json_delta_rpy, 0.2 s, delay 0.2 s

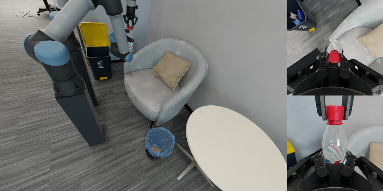R 524 289 780, 66 67 -35, 72 -70 0, 62. L 529 294 890, -3 -1 -100, 86 -51 -2, 31. Camera 161 -823 1242, 33 59 -74, 92 -38 11

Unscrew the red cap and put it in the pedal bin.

{"right": {"grip": 0.27}, "left": {"position": {"x": -0.4, "y": 0.2, "z": 7.4}, "rotation": {"roll": 0.2, "pitch": 0.3, "yaw": 4.3}, "grip": 0.00}}
